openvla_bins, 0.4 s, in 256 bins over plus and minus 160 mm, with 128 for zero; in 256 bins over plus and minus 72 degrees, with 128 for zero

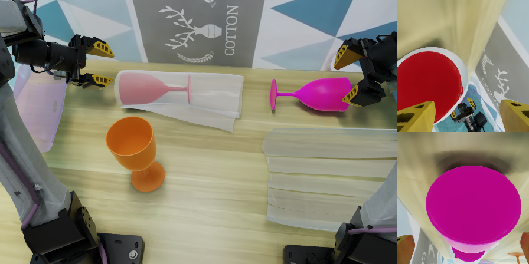R 334 -116 641, -42 41 81, -5 88 -47, 93. L -221 -159 686, 77 5 64, 2 -100 6, 56. Camera 568, -4 -55 -83

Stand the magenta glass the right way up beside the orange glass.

129 139 144 122 126 129 255 143 130 141 128 128 128 151
